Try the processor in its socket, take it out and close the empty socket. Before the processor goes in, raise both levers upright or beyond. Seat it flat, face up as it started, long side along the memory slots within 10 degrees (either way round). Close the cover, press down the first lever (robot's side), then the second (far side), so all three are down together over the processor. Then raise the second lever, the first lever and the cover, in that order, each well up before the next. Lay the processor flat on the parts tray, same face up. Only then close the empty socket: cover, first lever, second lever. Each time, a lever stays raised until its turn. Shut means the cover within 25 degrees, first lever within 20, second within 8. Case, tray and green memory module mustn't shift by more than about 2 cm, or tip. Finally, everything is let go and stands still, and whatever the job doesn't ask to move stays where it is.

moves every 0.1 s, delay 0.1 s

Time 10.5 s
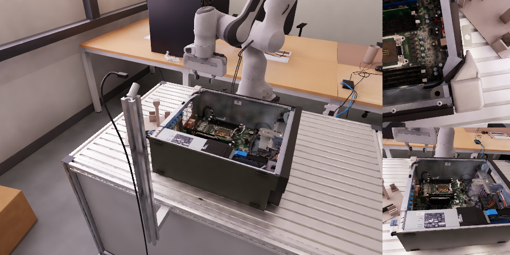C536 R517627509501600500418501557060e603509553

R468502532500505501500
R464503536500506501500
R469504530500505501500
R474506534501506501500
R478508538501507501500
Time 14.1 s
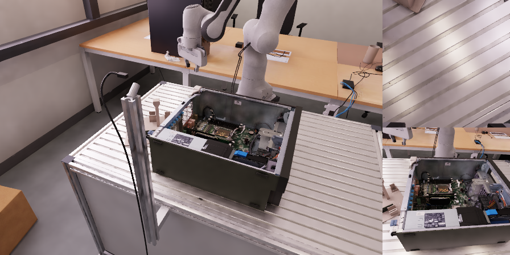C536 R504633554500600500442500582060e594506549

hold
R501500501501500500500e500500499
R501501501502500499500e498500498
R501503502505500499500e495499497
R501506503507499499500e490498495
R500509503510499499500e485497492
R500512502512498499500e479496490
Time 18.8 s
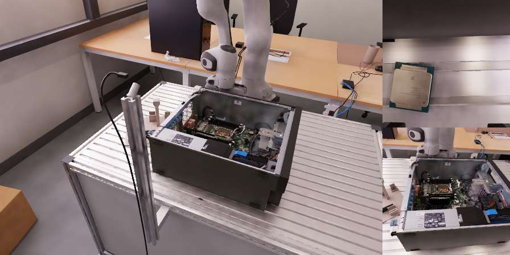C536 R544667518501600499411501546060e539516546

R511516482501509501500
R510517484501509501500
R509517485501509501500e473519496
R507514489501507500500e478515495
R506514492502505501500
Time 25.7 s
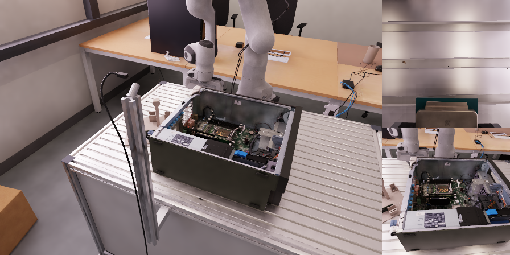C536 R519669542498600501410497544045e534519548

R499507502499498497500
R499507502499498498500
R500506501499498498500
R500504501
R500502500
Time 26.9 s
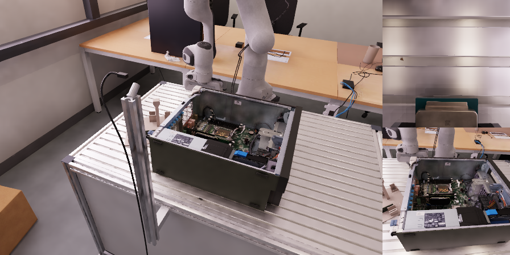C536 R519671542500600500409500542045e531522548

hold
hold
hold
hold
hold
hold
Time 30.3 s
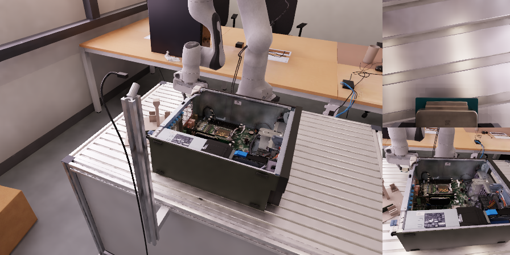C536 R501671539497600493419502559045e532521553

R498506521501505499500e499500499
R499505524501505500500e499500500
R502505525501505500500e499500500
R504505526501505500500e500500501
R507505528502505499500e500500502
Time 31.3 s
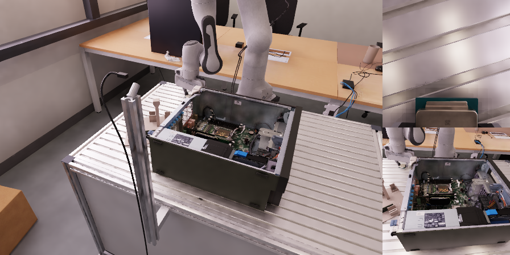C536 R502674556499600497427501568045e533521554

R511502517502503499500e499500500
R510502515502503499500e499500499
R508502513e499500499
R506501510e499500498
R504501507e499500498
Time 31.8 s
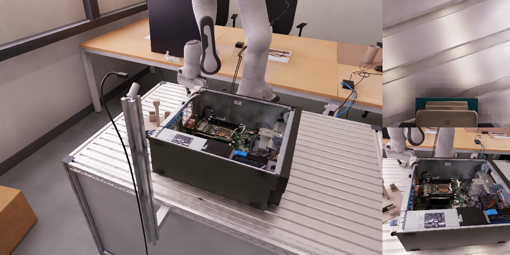C536 R505674561500600499429501570045e533521555

R503501504
R502500502
R502500501
hold
hold
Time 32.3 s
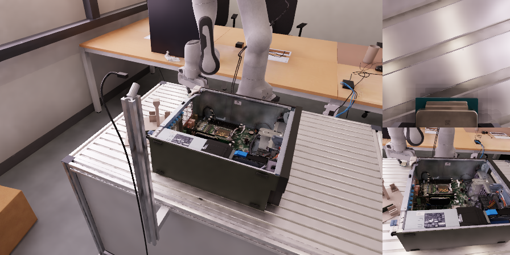C536 R506674562500600499429501570045e533521555

hold
hold
hold
hold
R500504500
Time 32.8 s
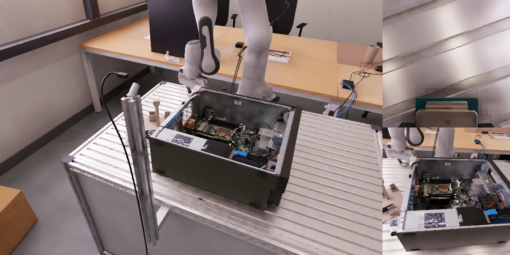C536 R506674562500600500429500571045e533521555

R500508500
R500510500
R500513500
R500513500
R499514500
R498512500
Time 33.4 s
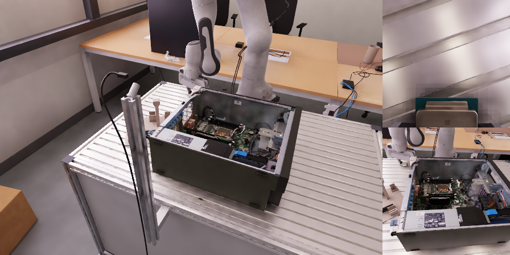C536 R507675562500600500429500571045e532522555

R497510501
R497509501501500500534
R496508501501500500534
R497508501500499499523
R497508500
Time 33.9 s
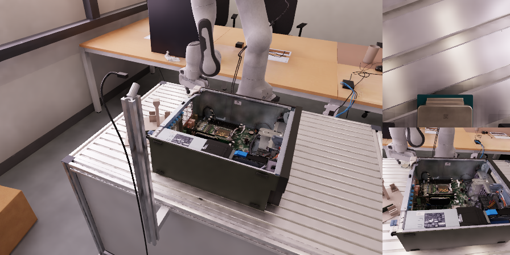C536 R507676562499600500430500571078e530523555

R498506500
R498504500
hold
hold
hold
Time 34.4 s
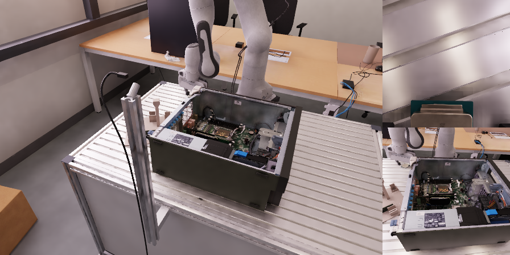C536 R506678562500600499429500571077e528525556

R500495500
R500491500
R500487500
R500483500
R501484500500518500500
R503485499500536499500
R505488498500551499500
R506489496499557499500
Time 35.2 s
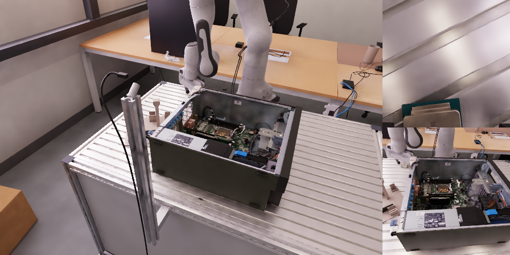C536 R505677563499600501444499583077e529524555

R506490496499560499500
R506490497498561499500
R506490498498562500500
R505490499498562500500
R504490500498562500495
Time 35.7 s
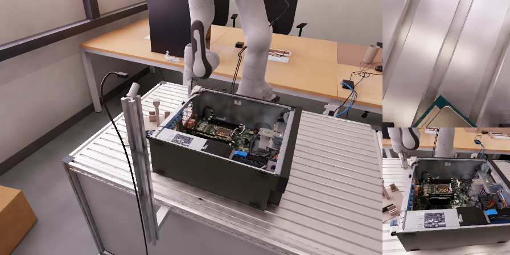C536 R505677562500600501516499599077e529523554

R503490500498562500495
R501491500498545500494
R500491500498527500494
R500492500498514500494
R501492500498508500494
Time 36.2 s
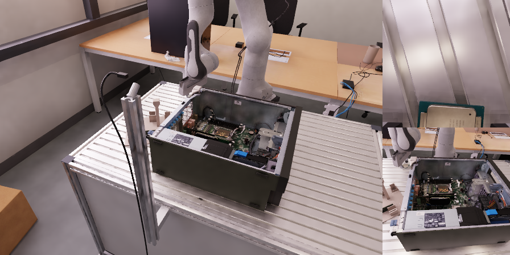C536 R506676562500600502566498575065e529523553

R501492500498505500494
R501492499498504500494
R501492500498503500494
R501494500
R503496500499500500494
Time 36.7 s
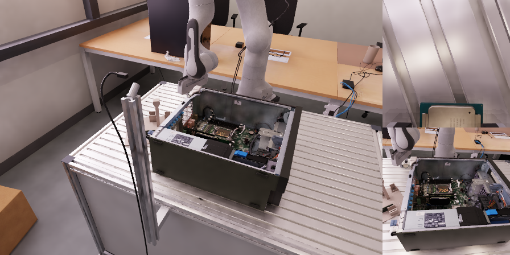C536 R505675562500600501571500571044e531522554

R504498499500500500507
R504500499
R502501499
hold
hold
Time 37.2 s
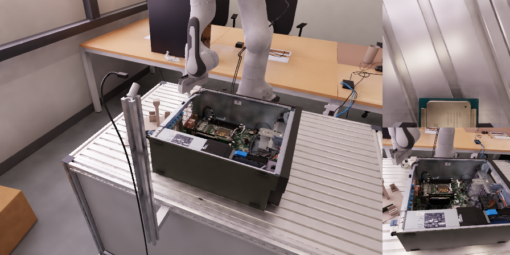C536 R506674562500600500571500570044e532521554

hold
R500504500
R501507500
R501508500
R501510501
R501511502
R501512502
R500512502
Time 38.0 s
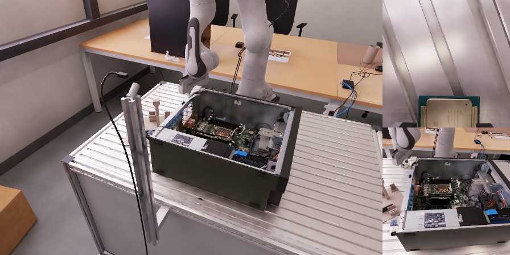C536 R507675561500600500571500571044e532522554

R499512502
R498511502
R497510502
R496509502
R496508502
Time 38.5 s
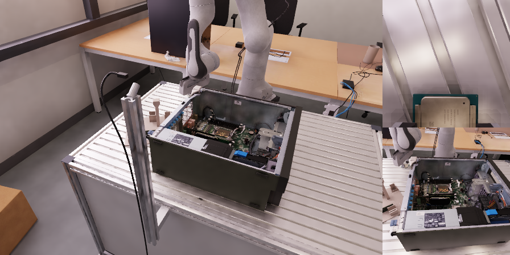C536 R508676561501600500571499570044e530523555

R496508502
R496508502
R496507502
R497506501
R498504501
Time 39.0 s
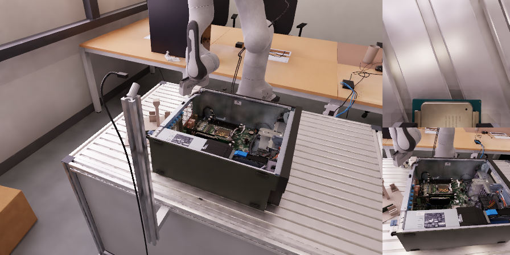C536 R507677562500600500571500571044e529524556

hold
hold
hold
R500501500500501500495
R500501500500501500495
R500501499500501500493
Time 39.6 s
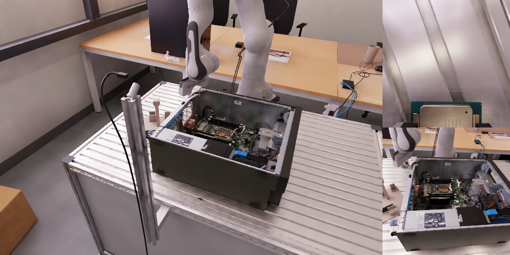C536 R507678562500600501571500571040e528525557

R501501499499500499493
R501501499499500499495
R501501499499500499495
R501496499499500499506
R500491499
R500483498499496499500
R499474496499493499500
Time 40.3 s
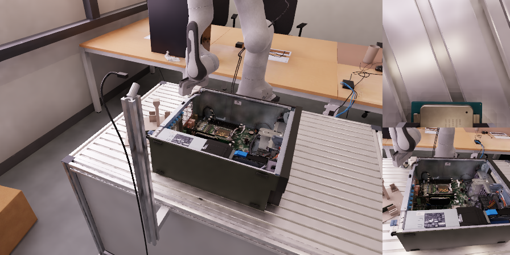C536 R506678562500600500571500570038e529524556

R498458493500485499500
R497444491500478500500
R497432487500473501500
R500426481499471501500
R504425474498471501500
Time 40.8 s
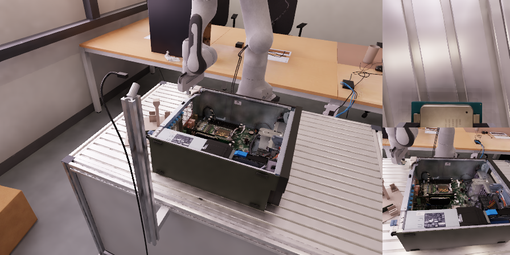C536 R503668563501600503555497584038e539517548

R507427467496472500500e621463512
R509429457496472500500e621472518
R509432449496472501500
R508436441496473501500
R509440436496473501500
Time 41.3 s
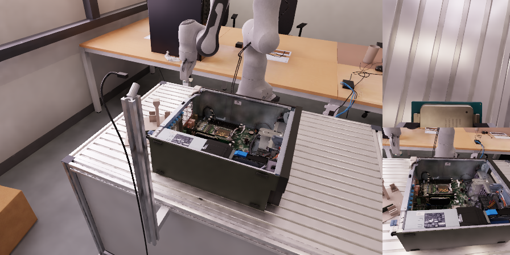C536 R499647554501600504521496598038e568506547

R511445434496471500500
R513450434496470499500
R518460438497471499500
R521468442497473499500
R523476451496478498500
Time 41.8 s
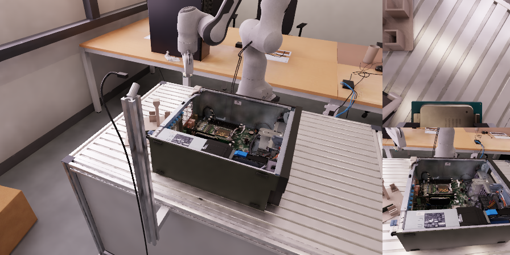C536 R499630533498600503488496599038e588506550

R527484453496479497500
R531489452496479497500
R532492453497480497500
R535494452497480497500
R537494452497479497500
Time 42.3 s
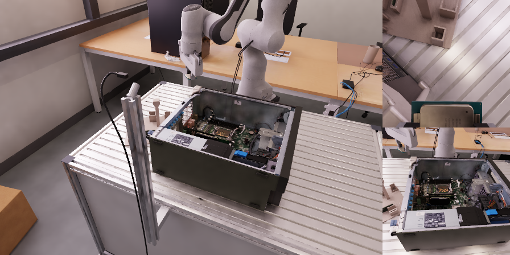C536 R503626517497600503464496593038e592507553

R537494455497480497500
R537494454497479497500
R538494454497479497500
R537495457497480496500
R536495457497479496500
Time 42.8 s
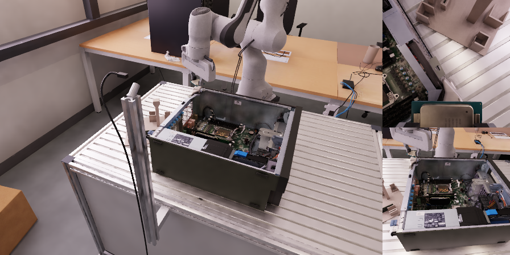C536 R511626501497600502443496582038e591506554

R535495456498479496500
R532495458498480497500
R532499457499480497500
R532504456499479496500
R531507457499480496500
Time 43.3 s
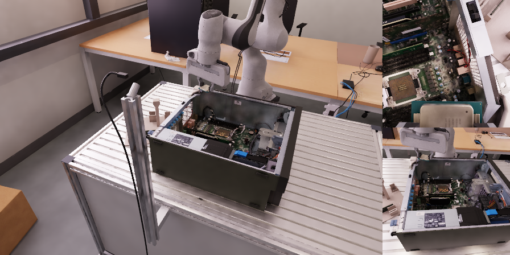C536 R520626486497600501425497566038e588506553

R530518463499483496500
R529528469499485497500
R528534476499487497500
R527540482499490497500
R526543487499492497500
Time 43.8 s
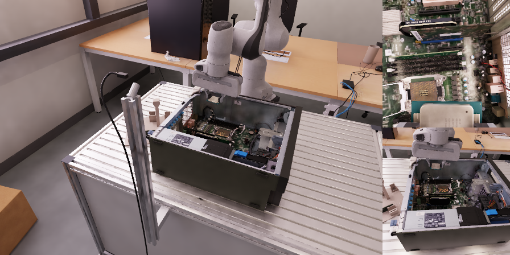C536 R527633474497600501414497550038e580505543

R525544491499493497500
R524546494500494497500
R523546495500495498500
R519536496500496498500
R515533498500497498500
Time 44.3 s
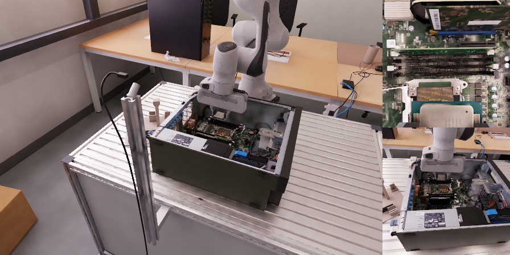C536 R533649471498600500411499545038e570506527

R510528499
R507523498
R505520498
R504517498
R504514499
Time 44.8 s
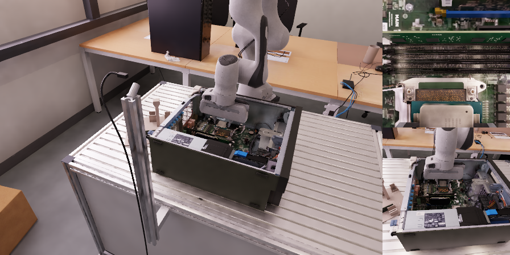C536 R536661471500600501410500543038e563512513

R503509499
R502506500
R501505500
R501504501
R501504501
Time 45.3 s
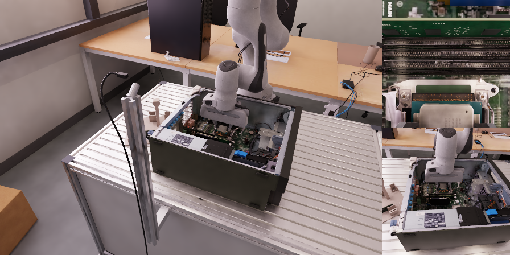C536 R537667471500600501410500543038e559515506

R501504501
hold
hold
R500496500
R500494500
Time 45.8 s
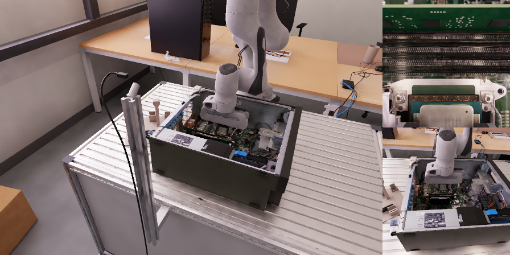C536 R537669472501600501410500543038e557517504

R500494500
R500494500
R501494500
R501494501
R501495502
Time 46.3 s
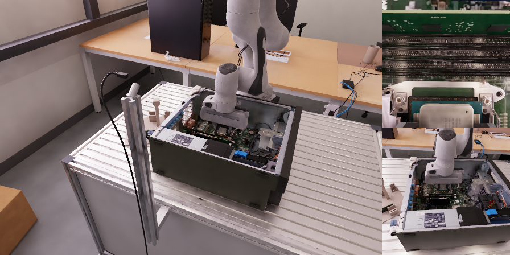C536 R537669471500600500409500542038e558517504

R502497503
R502499504
R502500503
R501500502
hold
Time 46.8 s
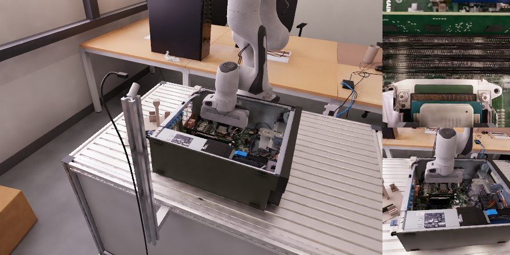C536 R537668471500600500409500542038e558516505

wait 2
R500503499
R500506498
R500508498
R500510498
R500512499
R500513499
R499512498
R499510497
R498509496
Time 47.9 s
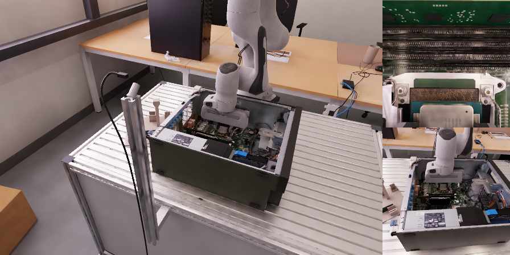C536 R538669473501600501409500542038e558517504

R498508495
R498508495
R498507496
R499504498
hold
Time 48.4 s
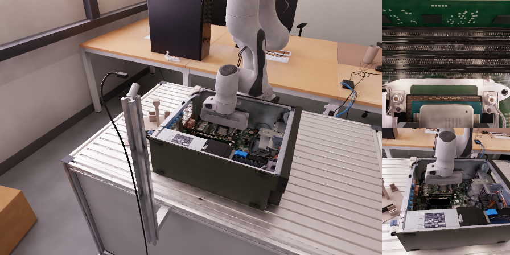C536 R538671472500600500409500542038e556518502

hold
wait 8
R500501499500500500514
R500501499500500500506
hold
hold
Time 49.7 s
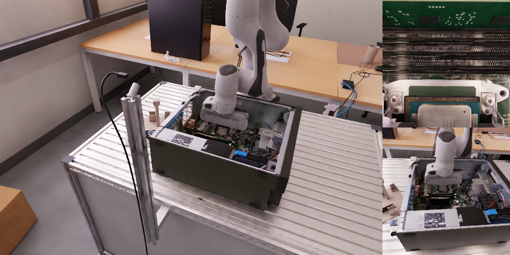C536 R537671472500600500409500542045e556518502

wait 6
R502493500
R502485500
R504472498
R507459497
R515452495500496500495
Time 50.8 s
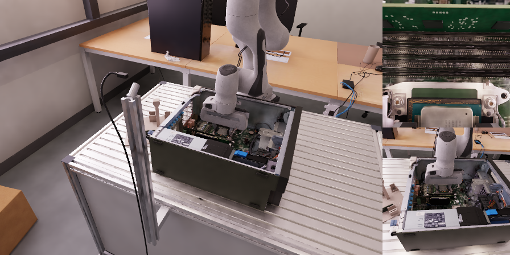C536 R537670471500600500409500542043e558517503

R522449494500493500495
R533456494500490501493
R541465494500487500493
R538475497500489500493
R538485498501489500500
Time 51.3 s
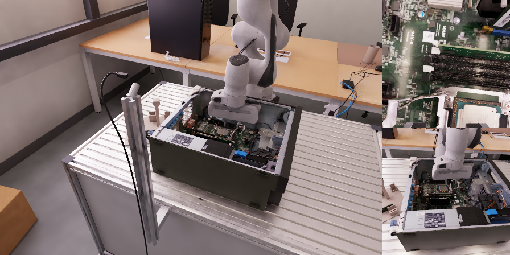C536 R545659464500600499405500532028e567510513

R537491498501489500500
R526500502502493500500
R514507505502496500500
R503513507
R498519507
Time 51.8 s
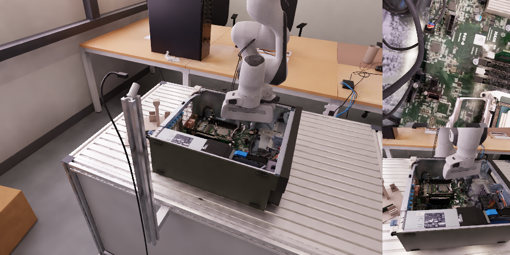C536 R558657461500600499402501519027e571510514

R496515505
R495509504
R490500503500502501500
R486493503499503501500
R482487505499505501500
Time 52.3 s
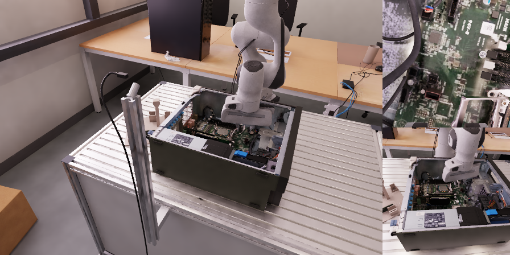C536 R558662462501600501402501519027e569512508

R479482509499507501500
R472479514500510501500
R468476518500511501500
R464480523501511501500
R462484526501510501500
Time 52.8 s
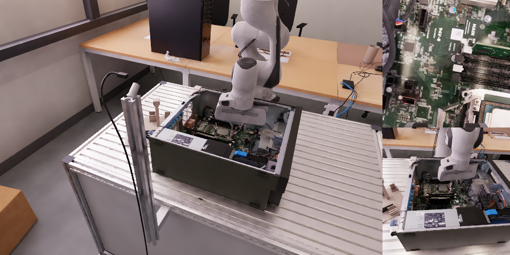C536 R552660462501600499404501527027e568511511

R462494527501510500500
R465503527501511500500
R470512524501509500500
R474521520501507500500
R478526516500504500500
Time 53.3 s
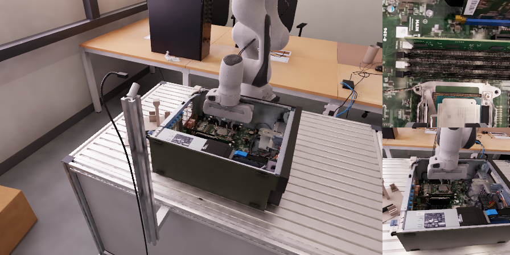C536 R539660469500600500409500540027e563511513

R480528513
R480523513
R480516513
R485503510501499500512
R489491507501499500512
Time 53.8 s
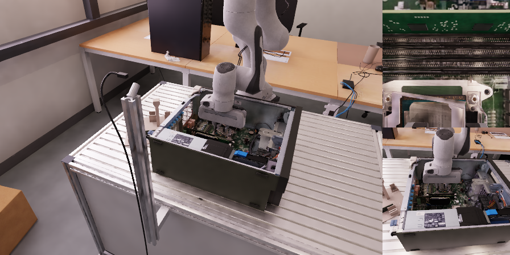C536 R535669473500600500410500543029e556517505

R494481506501499500521
R497475507502499499513
R499468510504499497522
R501461513506499496513
R502456518509500494522
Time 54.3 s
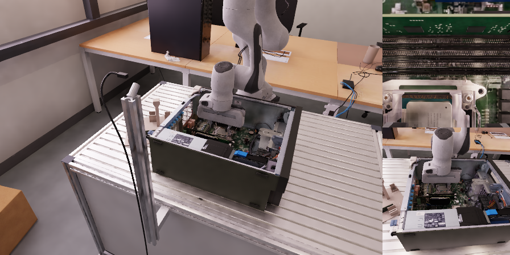C536 R534667473502600503410501543061e557515508

R502452521510500493513
R501460518507500495509
R500470514504500497500
R501481512
R502489512
